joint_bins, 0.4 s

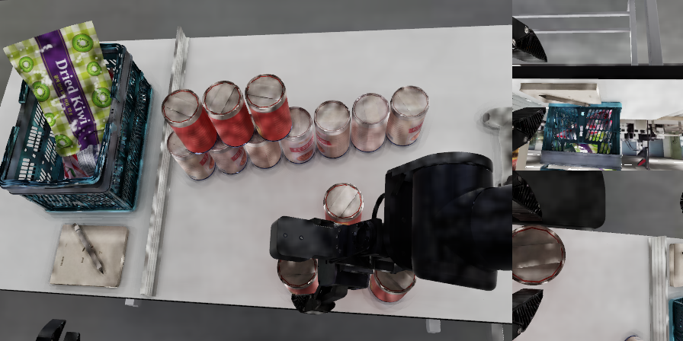R joints 79 -130 -27 -115 -52 5 5, 283 -146 99, 2 53 -85, 100 -4 0, 79. L joints 43 35 -29 -94 126 -24 -44, 183 289 32, 95 -4 -31, 31 -2 95, 54. Camera 145 -206 866, 38 16 -91, 3 -99 -16

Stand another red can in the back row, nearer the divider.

68 151 139 97 118 150 157 205 128 128 128 128 128 128 128 141
